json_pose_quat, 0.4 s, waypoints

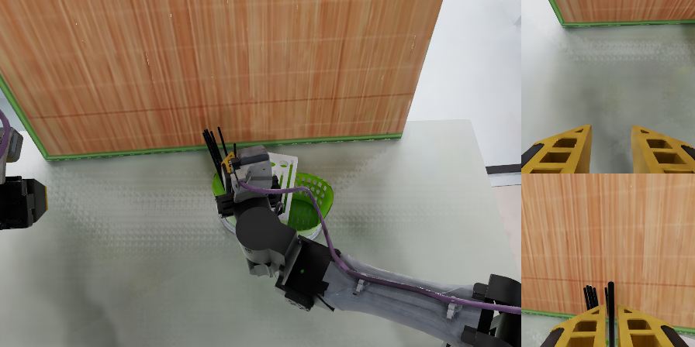R 343 47 276, 97 22 -6, 21 -97 -8, 4. L 276 358 311, 48 1 -88, 0 -100 -1, 25. Camera 32 22 849, 44 -2 -90, -5 -100 -1
{"right": {"position": [0.343, 0.047, 0.276], "rotation": [0.101, -0.726, -0.051, -0.678], "gripper": 0.004}, "left": {"position": [0.276, 0.358, 0.311], "rotation": [0.004, -0.970, 0.000, -0.245], "gripper": 0.025}}

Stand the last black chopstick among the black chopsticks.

{"right": {"position": [0.344, 0.051, 0.245], "rotation": [0.088, -0.735, -0.063, -0.670], "gripper": 0.000}, "left": {"rotation": [0.003, -0.970, 0.000, -0.244], "gripper": 0.026}}
